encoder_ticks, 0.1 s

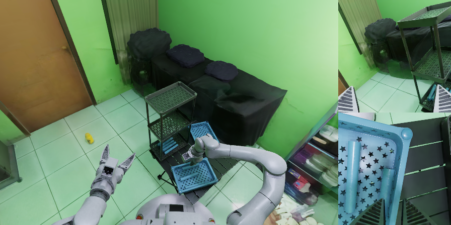R joints 70 -46 -115 -125 29 -42 60, 467 -78 92, 16 11 -98, 85 49 19, 26. L joints 137 50 -168 -142 -167 65 39, 290 291 486, 94 -1 -34, -11 -96 -27, 119. Camera -125 59 1187, 70 2 -72, 5 -100 2
2842,1524,743,621,2379,1570,2728,26,3611,2618,131,432,145,2784,2487,119

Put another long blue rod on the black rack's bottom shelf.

2849,1530,743,613,2392,1552,2745,28,3611,2618,131,432,145,2784,2487,119
